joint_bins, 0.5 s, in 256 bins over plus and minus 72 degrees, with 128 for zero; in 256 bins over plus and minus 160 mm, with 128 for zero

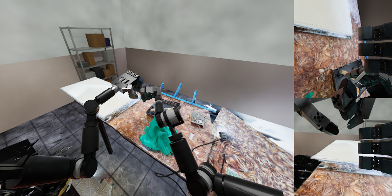R joints 135 -112 -92 -73 -63 45 107, 640 42 246, 8 99 -15, -73 16 67, 34, tips -113 -66 130, -104 -106 130, -81 -125 130, -56 -142 122. L joints -115 -95 -107 106 -49 -50 -119, 629 67 236, 22 -12 -97, 97 0 23, 27, tips -111 67 130, -106 107 116, -77 120 120, -53 137 115. Torso joints 179. Base. Camera 34 1 600, 83 -1 -55, 0 -100 0

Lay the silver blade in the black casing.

134 134 111 135 133 140 139 76 128 128 128 128 128 128 128 128 128 128 128 128 128 128 128 128 128 128 128 59 128 128 128 128 128 128 128 128 128 128 128 128 128 128 128 128
